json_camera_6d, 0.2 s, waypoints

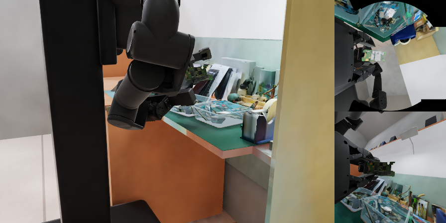R 74 -125 1055, 51 -54 67, 39 84 39, 51. L 98 -148 1079, 19 34 -92, -28 -88 -38, 74. Camera 322, 0 -97 -26
{"right": {"position": [0.074, -0.125, 1.055], "rotation": [0.768, -0.060, -0.638, 0.387, 0.837, 0.387], "gripper": 0.051}, "left": {"position": [0.098, -0.148, 1.079], "rotation": [0.941, -0.329, 0.075, -0.278, -0.881, -0.383], "gripper": 0.074}}

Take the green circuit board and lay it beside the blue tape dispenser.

{"right": {"position": [0.074, -0.125, 1.055], "rotation": [0.768, -0.061, -0.638, 0.389, 0.835, 0.389], "gripper": 0.040}, "left": {"position": [0.100, -0.143, 1.070], "rotation": [0.922, -0.385, 0.051, -0.334, -0.853, -0.402], "gripper": 0.073}}
